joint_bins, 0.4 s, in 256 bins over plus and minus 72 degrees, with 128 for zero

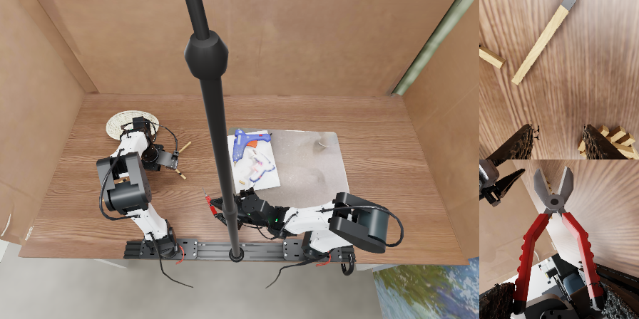R joints 70 74 15 35 -2 110, 116 85 127, 27 88 -38, -44 -24 -87, 57. L joints 15 97 63 -46 0 112, 317 334 76, 14 4 -99, -98 13 -13, 35. Camera -173 -12 991, 49 2 -87, 1 -100 -1

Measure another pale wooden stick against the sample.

128 128 128 128 128 128 155 119 135 132 128 129 131 99
